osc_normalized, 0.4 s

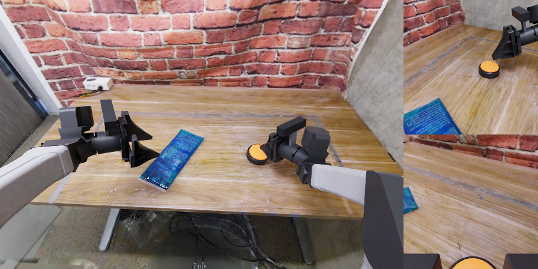R 502 -220 78, 81 48 -33, 51 -86 0, 17. L 412 157 178, 45 -86 -25, -88 -47 2, 74. Camera 51 -4 616, 69 2 -73, 3 -100 0

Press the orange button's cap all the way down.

[0.013, 0.024, -0.107, 0.001, -0.008, 0.021, 1.00, 0.000, 0.000, 0.000, 0.000, 0.000, 0.000, -1.00]
